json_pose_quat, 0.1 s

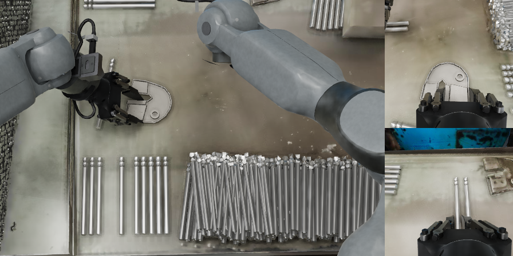R 729 -116 11, 46 2 -89, 4 -100 0, 17. L 543 50 11, -1 -52 -86, -100 2 0, 48. Camera 112 -49 1229, 31 -1 -95, -2 -100 0
{"right": {"position": [0.729, -0.116, 0.011], "rotation": [0.006, -0.972, -0.017, -0.234], "gripper": 0.017}, "left": {"position": [0.543, 0.050, 0.011], "rotation": [0.190, 0.675, -0.688, 0.188], "gripper": 0.048}}

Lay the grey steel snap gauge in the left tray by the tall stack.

{"right": {"position": [0.725, -0.119, 0.027], "rotation": [0.006, -0.972, -0.016, -0.235], "gripper": 0.016}, "left": {"position": [0.543, 0.050, 0.022], "rotation": [0.190, 0.674, -0.689, 0.188], "gripper": 0.004}}
